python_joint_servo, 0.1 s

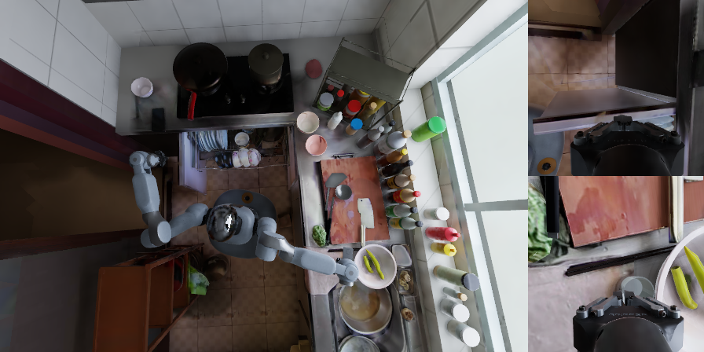R joints -55 -87 -64 89 80 8 -70, -80 -667 40, 3 -28 -96, 6 -96 28, 4. L joints 44 77 -2 -99 110 10 -77, 289 460 55, 30 8 -95, 92 24 31, 0. Camera 62 -198 1366, 18 5 -98, 20 -98 -1
right.servo_j([-0.956, -1.520, -1.119, 1.561, 1.399, 0.146, -1.216])
right.gripper.move(0.004)
left.servo_j([0.760, 1.348, -0.032, -1.719, 1.923, 0.179, -1.339])
left.gripper.move(0.000)

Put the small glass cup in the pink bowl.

right.servo_j([-0.970, -1.574, -1.120, 1.590, 1.404, 0.162, -1.220])
right.gripper.move(0.000)
